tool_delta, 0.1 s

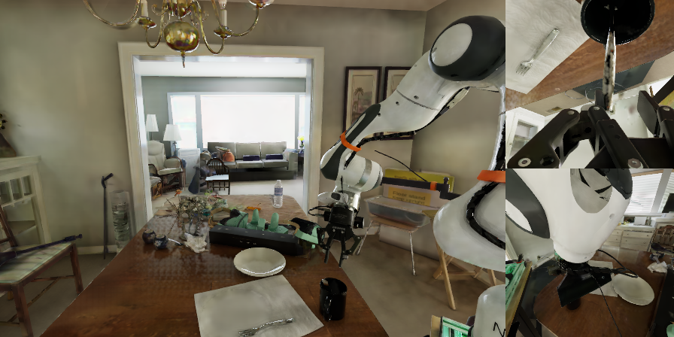R 244 414 678, -32 79 -52, 85 0 -52, 39. Camera 605, 0 18 98, 100 0 0

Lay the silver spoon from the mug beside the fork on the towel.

R506496535503501504499
